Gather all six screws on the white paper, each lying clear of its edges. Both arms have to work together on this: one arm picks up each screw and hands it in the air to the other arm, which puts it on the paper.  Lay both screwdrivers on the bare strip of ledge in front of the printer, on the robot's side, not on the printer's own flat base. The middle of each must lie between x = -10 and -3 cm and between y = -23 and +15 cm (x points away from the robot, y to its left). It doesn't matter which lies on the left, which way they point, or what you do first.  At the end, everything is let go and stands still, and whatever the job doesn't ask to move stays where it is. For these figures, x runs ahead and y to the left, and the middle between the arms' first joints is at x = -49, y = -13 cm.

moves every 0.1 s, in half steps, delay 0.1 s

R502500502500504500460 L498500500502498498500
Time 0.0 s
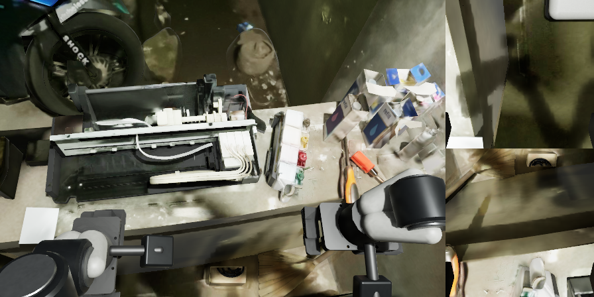C562 R554633279500600500400500501089e615569221 L463643272501600502503502400089e409557217

R504502504498510502460 L496500502
R509502509496518504470 L490504503506496496500
R511500513495526506491 L486504505509494491500
R515502515493534507500e500470496 L480506502509492489500e498472472
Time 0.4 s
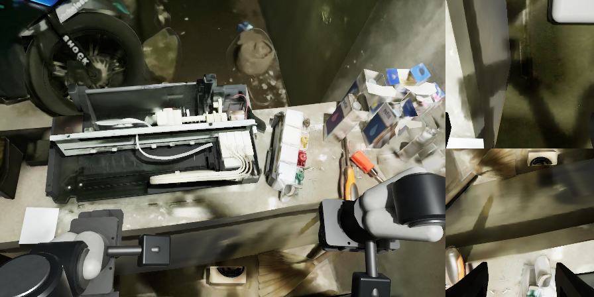C562 R555633280499600500400499509043e615567221 L462644273503600504505504400089e408557215

R518504519493538507500e498468496 L478508502511490489500e500466474
R520498522495538506500 L471504512513488491500
R520494526495540506500 L469502513513488491500
R520500520493540507500 L473506508513488489500
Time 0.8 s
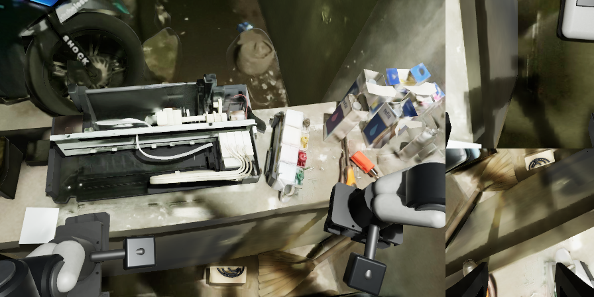C562 R558634284494600496406496534043e615563220 L460646273512599512511511401089e408553210

R518504519493538507500 L472510504511488489500
R518502519493538507500 L470510506511488489500
R518502519493540507500 L470508506511488489500
R520502520493540507500 L470508506511488491500e505482482
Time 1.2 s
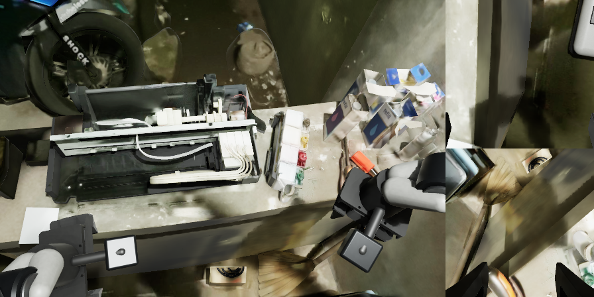C562 R561634287489599493419495558043e615561219 L456648274519596521519517403089e407551205

R520502520493540507500 L470508506511488491500e507482485
R520502520495540506500 L473502510513490489500
R518502521495540508500 L477498516515490489500
R520502520493540509500 L470506506513488491500
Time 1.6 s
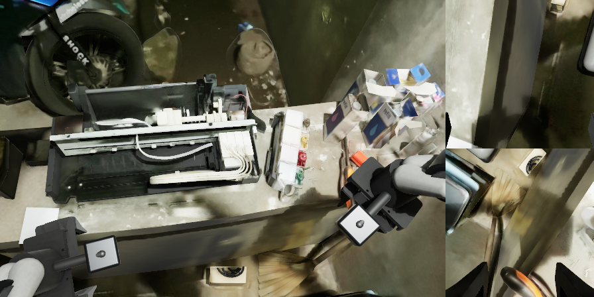C562 R565635291482598492438495579043e615560218 L452649276526592530527523406089e407548202

R522502520493540507500 L470510504511488489500
R520502520495538506500 L472510504511488489500
R518500521495538506500 L470510504511488489500
R522502522495540506500 L472508504511488489500
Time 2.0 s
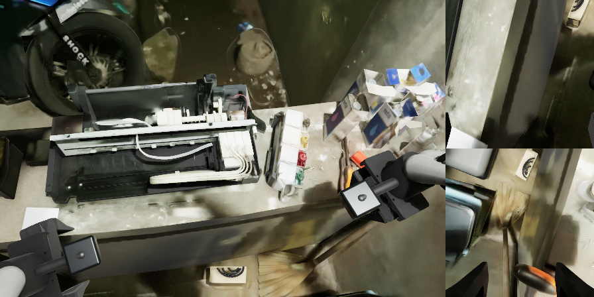C562 R568635294476597493462497592043e615559218 L447651277531587539536528411089e407548200

R520502522497540506500 L472510504511488489500
R518502523499540508500 L472510504511488489500
R518502521501538510500 L472510504509488489500
R522502522503540508500 L470508504511488489500
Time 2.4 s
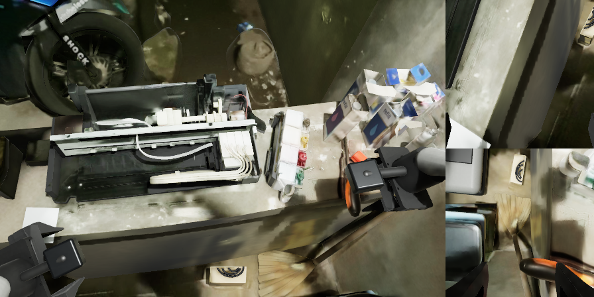C562 R571635299469595498489498599043e615559218 L443653278535580548544531416089e407549200

R524502522504540506500 L472506504511488489500
R522502522505540508500 L472508504511488489500
R524502522505540508500 L472506506511488489500
R526502520505540508500 L472508506511488489500
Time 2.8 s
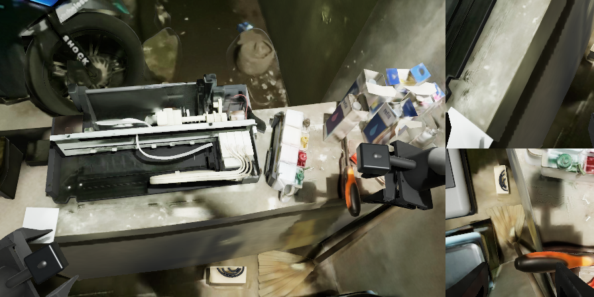C562 R574636303465593510517496599043e615557217 L439655279538573556553532421089e406552200

R526502522505540508500 L473506508513488489500
R528502522504540506500 L473508508511488489500
R526502522504538506500 L477508508511488489500
R522502520505538508500 L477506508513488489500
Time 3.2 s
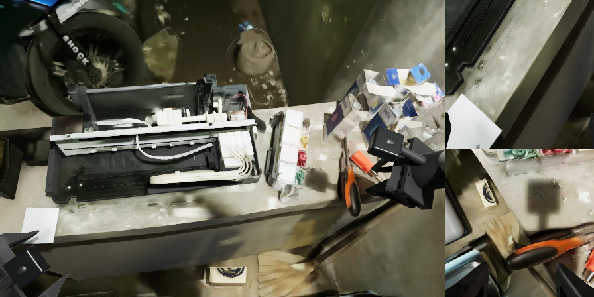C562 R578636307464590523543494590043e615556217 L434657280540566564561534428089e405555201

R524502522505540508500 L477508508513488489500
R524504520503540508500 L475508508511488489500
R524502522505540508500 L475508508511488489500
R522502520505540508500 L475506508511488489500
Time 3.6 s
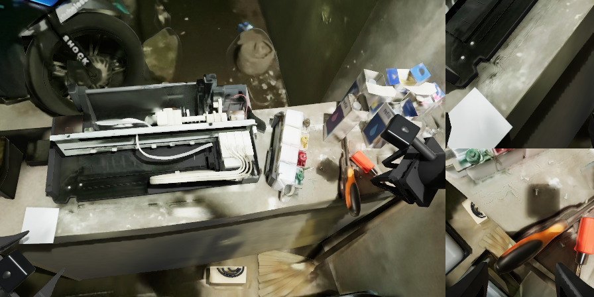C562 R583636311468588536567494574043e615556217 L430658281540557572569534436089e405559203

R522504520503540508500 L474508506511490487500
R515502513502522504500 L484504505507494493500
R511502511502520504500 L484506503506492496500
R515502513502526506500 L484502505507492493500
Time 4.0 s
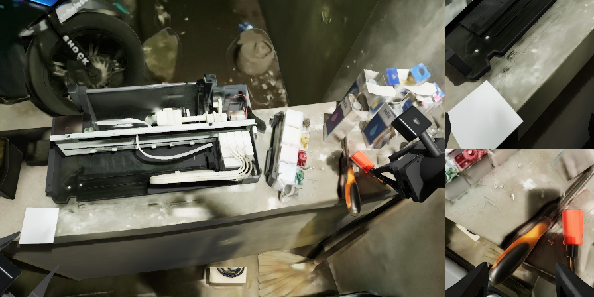C562 R586636315472585544581496558043e615558218 L426660282540549577574533441089e404564204

R515504513502524506500 L482504505507492493500
R511504507502514502500 L486502505506494496500
R508504505500512502500 L488500505506494496500
R509502507500516504500 L486498505506494496500
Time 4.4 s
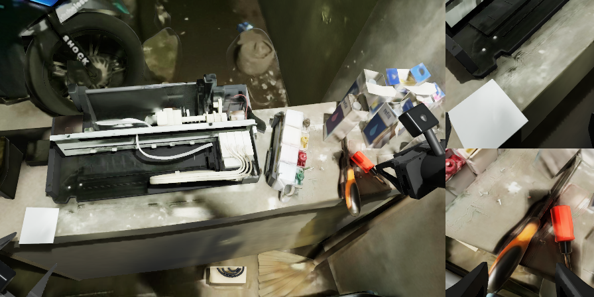C562 R588637316476584549588497548043e615559218 L424660282539545580577532445089e404567205

R511502509502518504500 L484500505506494496500
R511502507502514502500 L487500507506494498500
R509502507500512502500 L488500505504494498500
R509502507500514504500 L490500505504496498500
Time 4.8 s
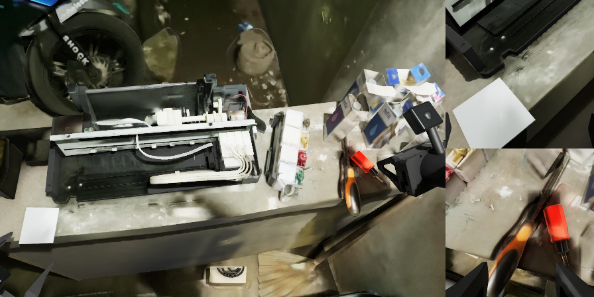C562 R589637318479583552592499539043e615560219 L423661282538541583579531448089e404569205

R506502505502508502500 L490498505
R506502502 L492498505
R506504500 L494496502
R504504500 L494496502
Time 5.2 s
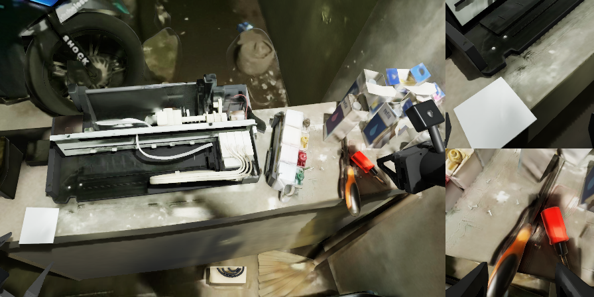C562 R589637318480582553593500536043e615560219 L422661283538540583580531448089e404570206

R504504500 L494496502
R504504500 L494496502
R504504500 L494496502
R506504500 L494496502
R506504500 L496498502
R506504500
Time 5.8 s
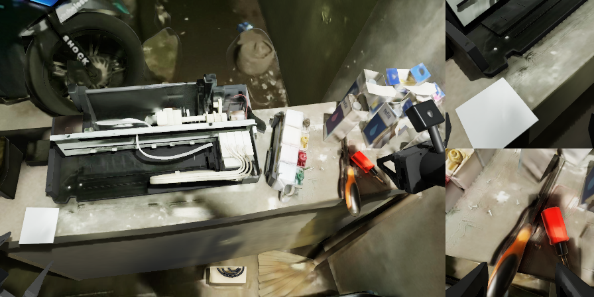C562 R589637318480582553593500536043e615560219 L422661283538540584580531449089e404570206

R506504500
R506504500
R506502500
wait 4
R500506500498504500500
R498514498498508498500
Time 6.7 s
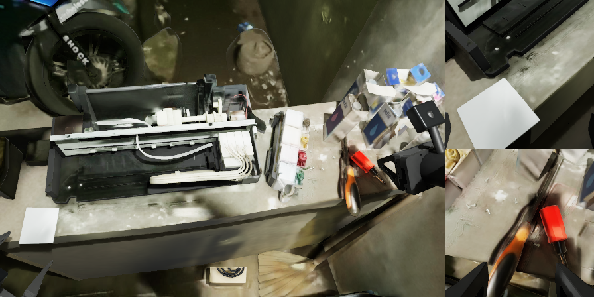C562 R590637319481582553594499535043e615561219 L422661283538540584580531449089e404570206

R490528495496514496500
R485542493492518497500
R481552492490522495500
R481562488489526493500
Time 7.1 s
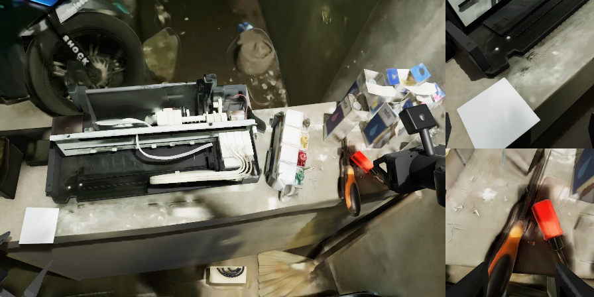C562 R590642319491584554597495523043e614564222 L422661283538540584580531449089e404570206

R477564486490524495500
R485528507497522492500e409398584
R495488541507522487500e401400586
R505478540509514483500e421422565
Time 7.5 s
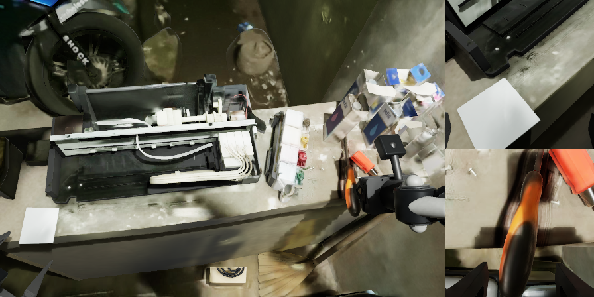C562 R586658312497590544600499509043e606561230 L422661283538540584580531449089e404570206

R511484531505510484500e432446552
R495484533505508492500
R482492526504506500500
R482510503498504500500
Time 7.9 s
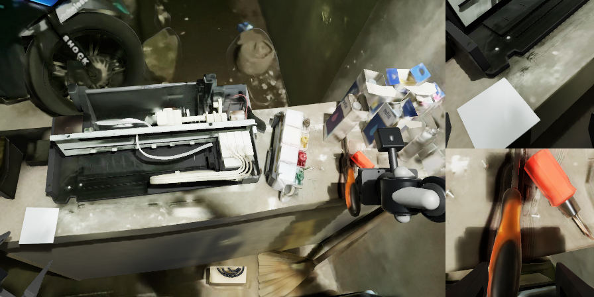C562 R587658316509589545600490500043e595552240 L422661283538540584580531449089e404570206

R494514497498506498500e473494518
R494506500
R487498513502502500500
R489500509500504500500
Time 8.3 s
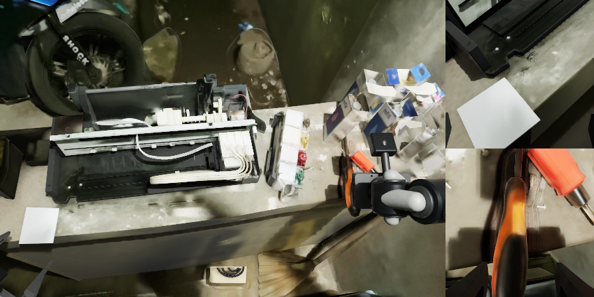C562 R586661314511589543599489497043e590552243 L422661283538540584580531449089e404570206

R492506503498504498500
R494506502
R493498507
R496496502
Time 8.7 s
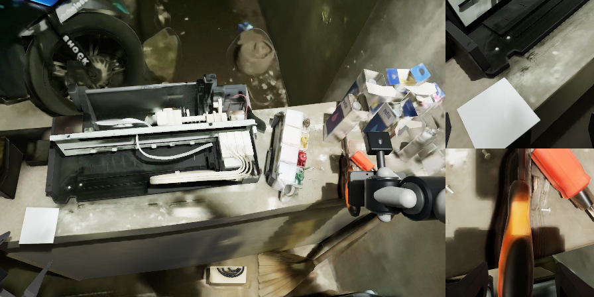C562 R586662315513590542599488495043e588552245 L422661283538540584580531449089e404570206

R496498502
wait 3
R498504502500504502500
R500508502
R500516504500504500500
R500526504500506500500
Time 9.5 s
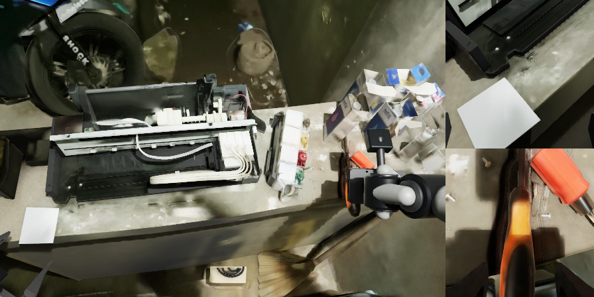C562 R586662316513589543599489493043e587552246 L422661283538540584580531449089e404570206

R498534504
R498534504498504500500
R498522502
R496518502
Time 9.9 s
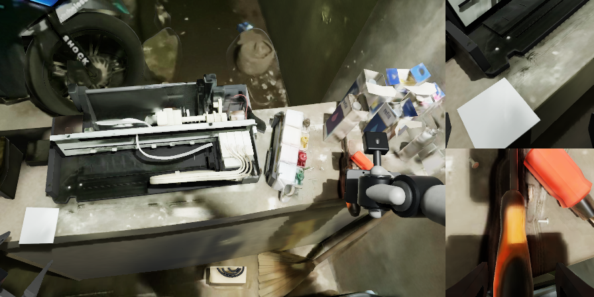C562 R587667317516589542599487490043e585556248 L422661283538540584580531449089e404570206

R497516508
R497518508
R492514503e508516499
R490510503e510516497
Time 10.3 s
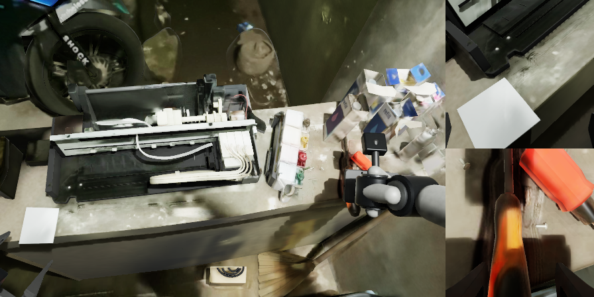C562 R587670319516589543599488489043e584559250 L422661283538540584580531449089e404570206

R496510502
R506516496
R504514500
R498510502
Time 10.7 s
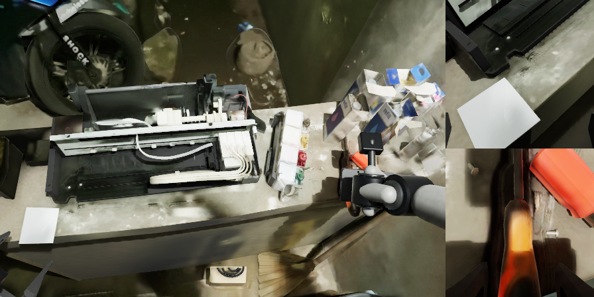C562 R587671320516589543599488488043e584561250 L422661283538540584580531449089e404570206

R496508502
R494508500
R494506500
R494504500
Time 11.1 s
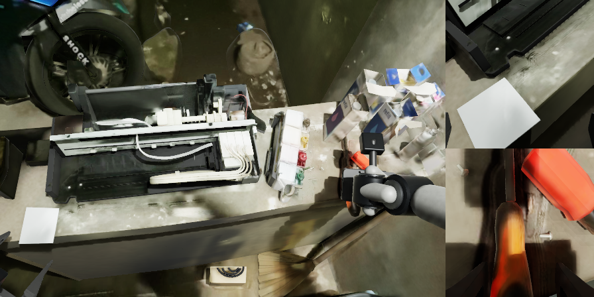C562 R588672320517589543598487488043e584561250 L422661283538540584580531449089e404570206

R492504501
R492504499
R492504499
R494504498
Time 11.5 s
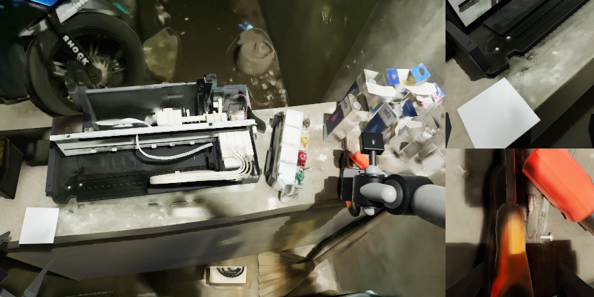C562 R588672320517589543598488488043e584562250 L422661283538540584580531449089e404570206

R494504498
R494504498
R494502498
R496502498
R496502498
R496502498
R496502498
R496502498
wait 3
R500500500500500500460
R500500500500500500460
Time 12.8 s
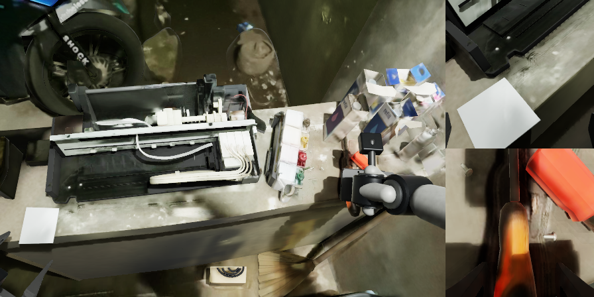C562 R587672320516589543599488488036e584562250 L422661283538540584580531449089e404570206

R502500500500500500472
R500500500500500500475
R500500500500500500475
R500502500500500500475
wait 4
R499492490
R496484480
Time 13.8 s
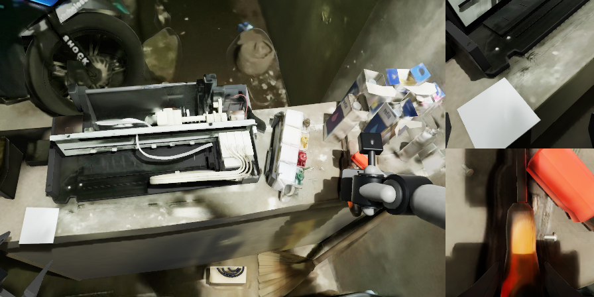C562 R587672320516589543599488489026e584561250 L422661283538540584580531449089e404570206

R495464458
R502444446
R498424454504496498490
R489416465508490497490
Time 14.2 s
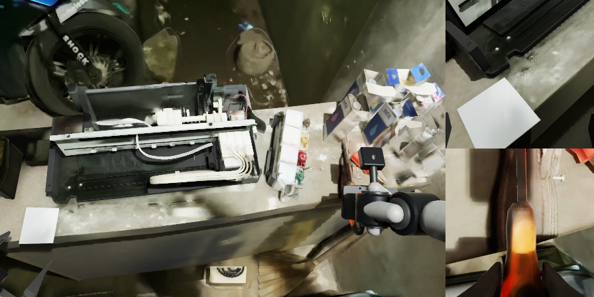C562 R584668308514591540599489492026e585552247 L422661283538540584580531449089e404570206

R478424476510482495490
R477434486509474491490
R466440501511468491490
R461442509511466491490
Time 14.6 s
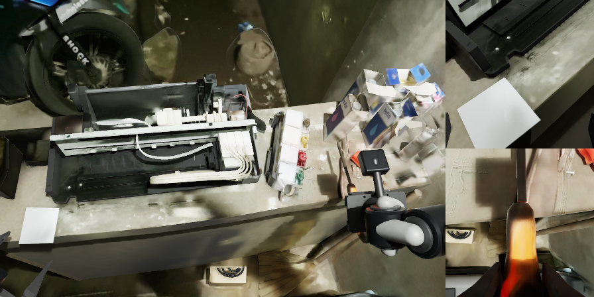C562 R578655303509588546599486508026e585540240 L422661283538540584580531449089e404570206

R458446507511464491490
R458446505511462493490e519478466
R454446506509462493490e527484464
R464448505509468493490
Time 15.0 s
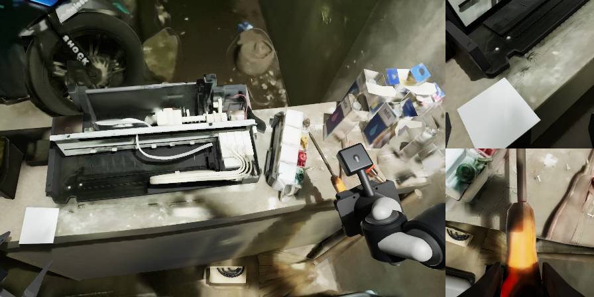C562 R567645304499585553592480534026e585534236 L422661283538540584580531449089e404570206

R468456499509466491490
R456454502509462491490
R450460504509462491490e514492479
R442468503509462491490e521502484
